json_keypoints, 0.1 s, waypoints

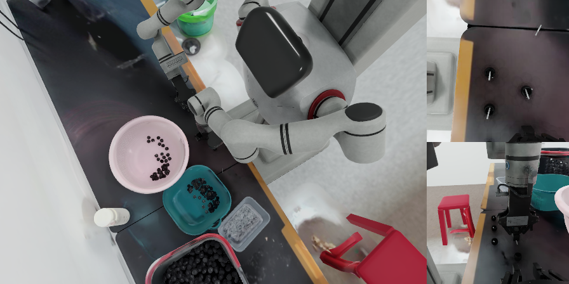R 220 -172 49, -1 87 -50, 100 1 0, 23. L 224 -46 7, 0 4 -100, 100 5 0, 0. Camera 346 219 1046, -13 -22 -97, -86 50 0
{"right": {"points": [221.0, -276.4, 109.5, 198.1, -172.8, 49.5, 241.0, -172.2, 49.5]}, "left": {"points": [224.4, -51.3, 127.0, 233.8, -45.6, 7.0, 213.8, -46.5, 7.1]}}

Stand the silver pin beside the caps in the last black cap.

{"right": {"points": [222.2, -276.9, 109.1, 199.0, -173.2, 49.5, 241.0, -172.3, 49.6]}, "left": {"points": [224.0, -52.2, 127.0, 233.3, -45.6, 7.1, 213.3, -46.6, 7.2]}}
